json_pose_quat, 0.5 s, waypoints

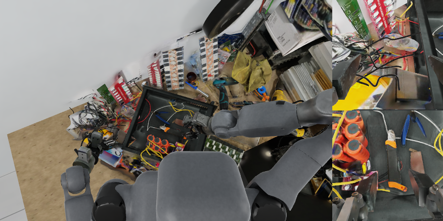R 311 -14 155, 13 44 -89, 96 -29 -1, 45. L 298 338 183, 80 -20 -57, -25 -97 -2, 88. Camera 38 56 1267, 31 2 -95, 3 -100 -1
{"right": {"position": [0.311, -0.014, 0.155], "rotation": [0.144, -0.781, -0.578, -0.188], "gripper": 0.045}, "left": {"position": [0.298, 0.338, 0.183], "rotation": [0.051, 0.879, -0.116, 0.459], "gripper": 0.088}}

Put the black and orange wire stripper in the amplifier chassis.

{"right": {"position": [0.314, -0.014, 0.171], "rotation": [0.143, -0.779, -0.579, -0.192], "gripper": 0.046}}
